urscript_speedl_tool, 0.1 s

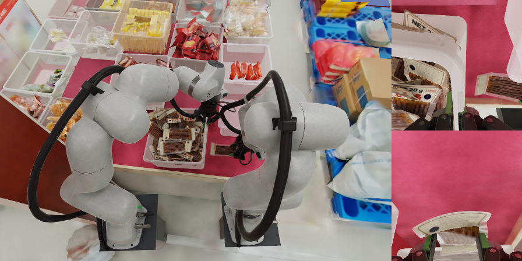R 186 1098 447, -46 88 11, -19 3 -98, 51. L 47 1012 547, -10 95 -29, 99 7 -11, 9. Camera 1181, 0 89 45, 100 0 0

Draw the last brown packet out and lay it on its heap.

speedl(in_tool([0.000, 0.000, 0.000, -0.01, 0.03, 0.01]), a=5) # right
rq_move(226) # right
speedl(in_tool([0.000, 0.000, 0.000, 0.00, 0.00, 0.00]), a=5) # left
rq_move(255) # left
